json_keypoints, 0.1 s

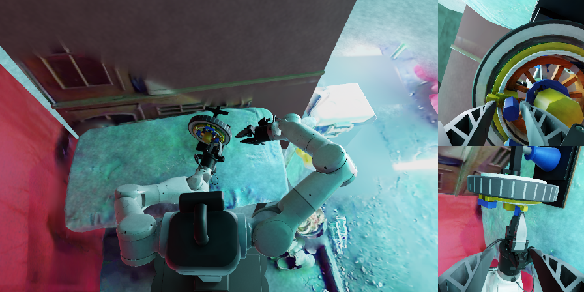R 463 -168 279, 19 81 -56, -9 -55 -83, 45. L 511 -62 179, 93 -37 -2, 34 87 -37, 29. Camera -169 -33 1320, 50 -3 -86, -5 -100 0
{"right": {"points": [440.4, -265.0, 345.9, 465.9, -150.1, 305.9, 459.9, -185.9, 252.0]}, "left": {"points": [399.9, -17.6, 181.5, 519.6, -40.7, 169.5, 503.0, -83.5, 187.9]}}

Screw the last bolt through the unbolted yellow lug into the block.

{"right": {"points": [440.2, -264.8, 345.8, 465.7, -149.8, 305.9, 459.8, -185.7, 251.9]}, "left": {"points": [400.4, -16.3, 180.3, 518.9, -42.1, 162.4, 505.0, -78.8, 193.8]}}
